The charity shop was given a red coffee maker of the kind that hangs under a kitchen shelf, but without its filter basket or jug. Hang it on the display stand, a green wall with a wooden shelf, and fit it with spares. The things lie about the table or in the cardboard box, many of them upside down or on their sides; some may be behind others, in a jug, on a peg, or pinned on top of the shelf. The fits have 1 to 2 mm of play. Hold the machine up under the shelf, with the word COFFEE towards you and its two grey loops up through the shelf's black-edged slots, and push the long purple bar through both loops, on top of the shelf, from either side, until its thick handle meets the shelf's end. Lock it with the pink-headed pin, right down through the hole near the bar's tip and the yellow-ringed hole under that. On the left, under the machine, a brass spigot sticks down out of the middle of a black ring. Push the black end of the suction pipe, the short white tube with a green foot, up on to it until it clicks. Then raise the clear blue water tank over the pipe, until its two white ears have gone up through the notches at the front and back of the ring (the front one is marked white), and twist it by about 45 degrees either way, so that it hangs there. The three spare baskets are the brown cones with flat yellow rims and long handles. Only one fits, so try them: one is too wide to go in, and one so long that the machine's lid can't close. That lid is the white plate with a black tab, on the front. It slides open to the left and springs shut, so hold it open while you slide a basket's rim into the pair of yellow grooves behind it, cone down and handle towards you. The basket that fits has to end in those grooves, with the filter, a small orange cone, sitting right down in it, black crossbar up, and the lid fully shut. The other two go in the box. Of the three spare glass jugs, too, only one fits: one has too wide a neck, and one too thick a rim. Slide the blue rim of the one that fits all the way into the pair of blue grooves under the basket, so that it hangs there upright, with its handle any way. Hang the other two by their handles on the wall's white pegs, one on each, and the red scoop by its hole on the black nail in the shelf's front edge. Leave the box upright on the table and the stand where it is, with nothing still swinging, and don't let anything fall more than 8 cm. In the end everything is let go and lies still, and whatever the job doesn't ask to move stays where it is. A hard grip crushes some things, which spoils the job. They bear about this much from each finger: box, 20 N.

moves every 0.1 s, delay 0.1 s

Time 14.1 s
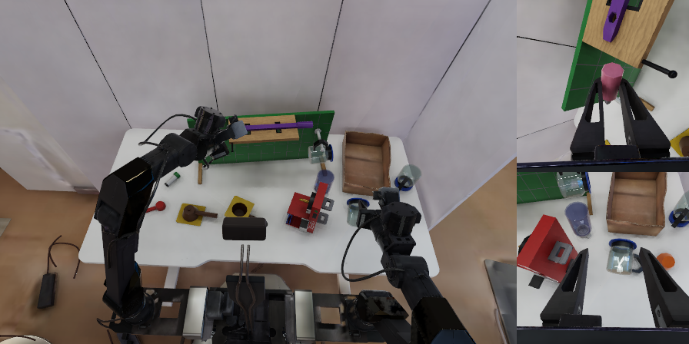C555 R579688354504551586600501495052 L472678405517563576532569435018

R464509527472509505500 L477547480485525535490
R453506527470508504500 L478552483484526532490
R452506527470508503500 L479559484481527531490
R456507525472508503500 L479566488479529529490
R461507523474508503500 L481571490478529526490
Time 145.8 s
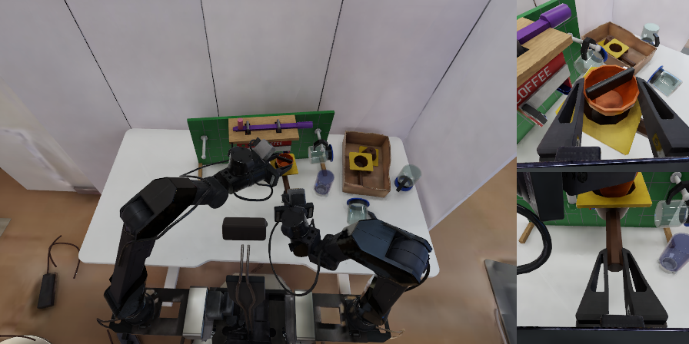C555 R523694365488526596599500513016 L522683387579524557559498419050

L498508502
L498504502
L498501502
L499500502
L499499502
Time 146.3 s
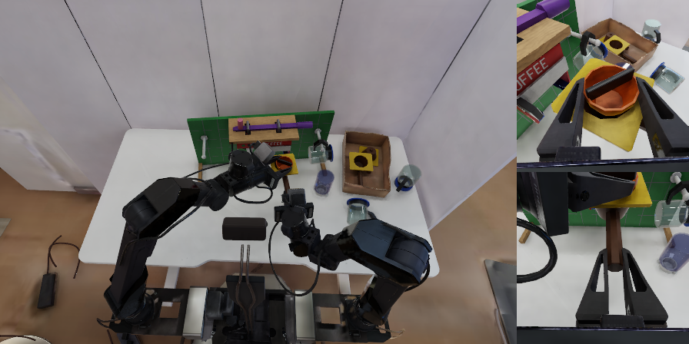C555 R523694365488526596599500513016 L522686387579525557559497419050

L498500502
L498500502
L499499502
hold
hold
hold
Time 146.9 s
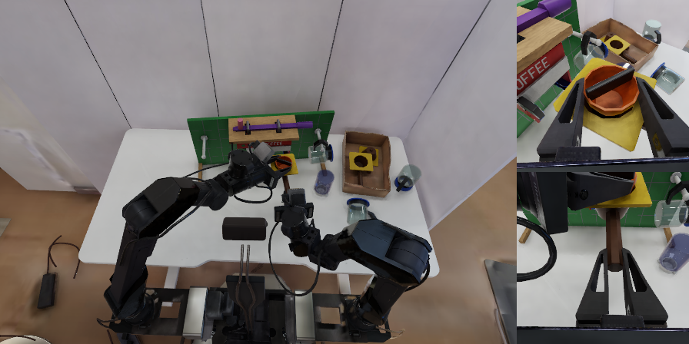C555 R523694365488526596599500513016 L522686387578525557559497420050

L500500500500500500514
L500500500500500500514
L500500500500500500511
hold
hold
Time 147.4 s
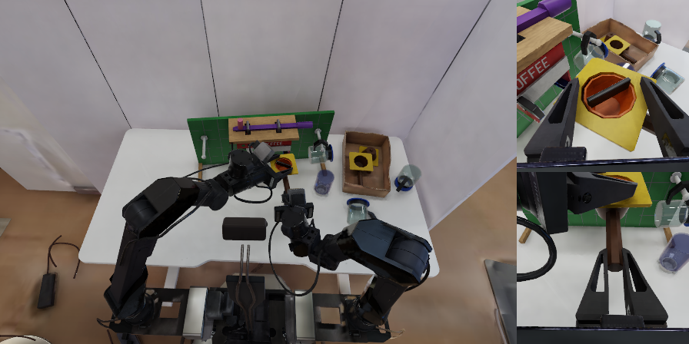C555 R523694365488526596599500513016 L522686387578525557559496420062

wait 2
L497498498
L494496496
L489495492
L484492489
L481491486
L479490485
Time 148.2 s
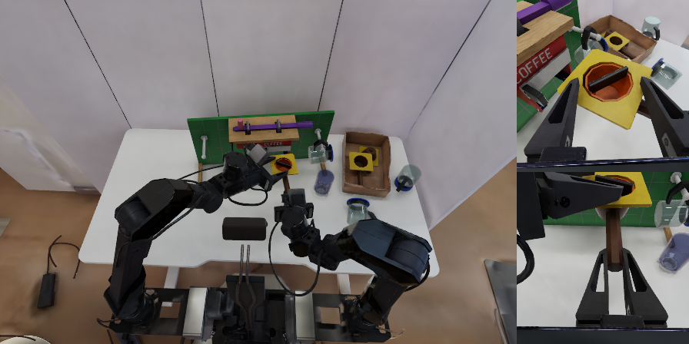C555 R523694365488526596599500513016 L517686384578526557559496420062

L485492489
L490494493
L496497497
L498499499
hold
